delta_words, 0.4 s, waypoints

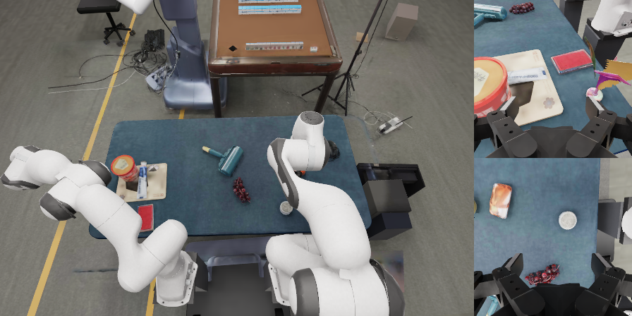R 208 931 478, -2 100 -4, -2 -4 -100, 85. L -699 1097 501, 79 59 -18, -21 -2 -98, 85. Camera 1238, -2 86 50, 100 2 0

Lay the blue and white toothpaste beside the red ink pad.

L right 36 up 17 away 45 ccw 35 tipleft 8 open 1
